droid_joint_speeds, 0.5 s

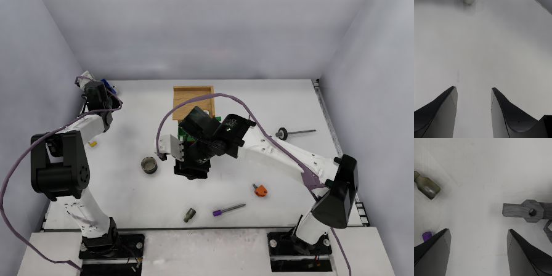R joints 57 98 93 -56 -20 -33, 183 49 199, -4 57 -82, 100 8 1, 45. L joints 4 107 67 13 -11 -31, 524 366 126, 86 27 -44, 45 -81 38, 28. Camera -109 9 852, 53 -2 -85, -2 -100 1

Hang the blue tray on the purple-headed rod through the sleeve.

[0.17, 0.03, -0.18, -0.07, 0.20, 0.00, 0.51, 0.08, 0.33, 0.23, 0.00, -0.10, 0.14, 0.70]
